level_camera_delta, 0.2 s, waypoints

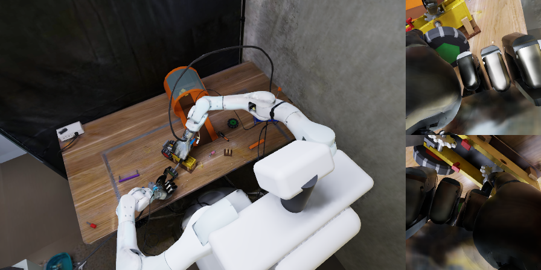R -100 1167 625, 12 99 6, 72 -13 68, 0, tips 41 -153 235, 40 -158 235, 32 -137 143, 51 -142 133, 63 -143 118. L -158 1178 537, 57 0 82, 29 94 -19, 69, tips -50 128 237, -52 211 237, -17 148 143, 1 156 132, 19 160 122. Camera 1249, 0 83 55, 100 0 0

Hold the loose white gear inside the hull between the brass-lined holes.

R500500500t500500500i500500500 L500500501500500500458t500499500i500500500l500500500
